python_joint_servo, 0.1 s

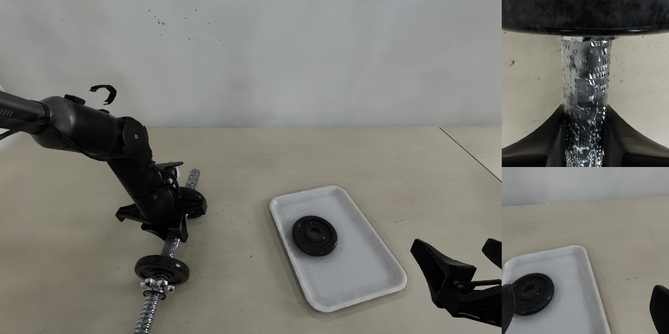R joints 0 1 1 21 23 -14, 176 -278 178, 93 10 -36, 6 -99 -12, 100. L joints -22 109 -61 -17 46 -7, 290 136 47, -8 -19 -98, -5 -98 19, 24. Camera 16 -12 471, 74 0 -67, -1 -100 -1
right.servo_j([-0.001, 0.021, 0.020, 0.374, 0.393, -0.237])
right.gripper.move(0.100)
left.servo_j([-0.386, 1.907, -1.057, -0.301, 0.810, -0.117])
left.gripper.move(0.024)

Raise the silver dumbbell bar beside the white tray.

right.servo_j([0.000, 0.058, 0.006, 0.373, 0.392, -0.237])
left.servo_j([-0.434, 1.853, -1.149, -0.244, 0.898, -0.018])
left.gripper.move(0.000)
